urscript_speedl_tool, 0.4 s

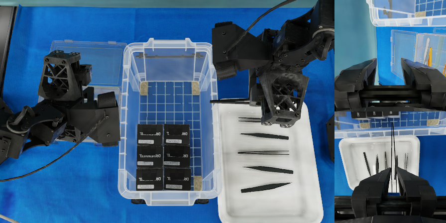R 147 536 190, -19 97 -11, 4 12 99, 8. L -150 560 238, 28 68 67, -2 71 -71, 40. Camera 766, -1 95 30, 100 1 0

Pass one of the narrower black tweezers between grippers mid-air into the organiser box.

speedl(in_tool([0.090, 0.101, -0.034, 0.07, 0.00, -0.02]), a=5) # right
rq_move(255) # right
speedl(in_tool([0.068, -0.049, 0.016, 0.46, 0.00, 0.15]), a=5) # left
rq_move(103) # left
